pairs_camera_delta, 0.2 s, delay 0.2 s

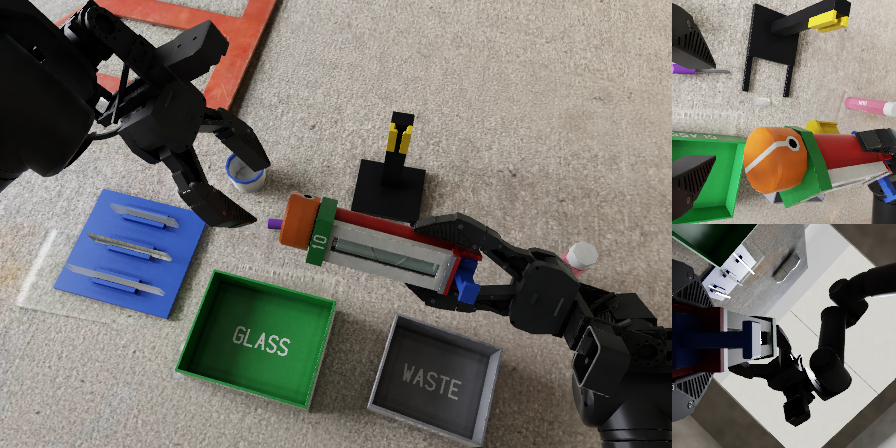R 91 31 594, -94 -31 12, 25 -90 -36, 52. L -99 -37 638, 56 51 65, -12 83 -55, 81. Camera 761, 0 -41 -91

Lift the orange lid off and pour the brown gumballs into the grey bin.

R: position x=+0 y=+0 z=+0 grip=-14 | L: position x=+16 y=+8 z=-64 rotation rx=-7.5 ry=+11.7 rz=-4.4 grip=+2
